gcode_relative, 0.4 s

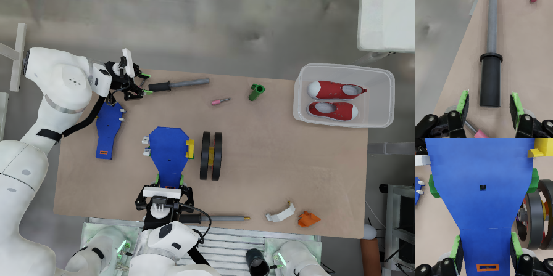R 356 106 239, 63 5 -78, 2 -100 -4, 59. L 666 248 59, 9 -65 -76, -97 -23 8, 52. Camera 448 11 819, 5 0 -100, 8 -100 0

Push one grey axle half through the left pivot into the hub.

T1 G91 G1 X-9.0 Y5.7 Z-4.7 A-2.3 B-0.2 C-0.3 S18.3
T2 G91 G1 X0.0 Y0.0 Z0.0 A0.0 B0.0 C0.0 S52.0
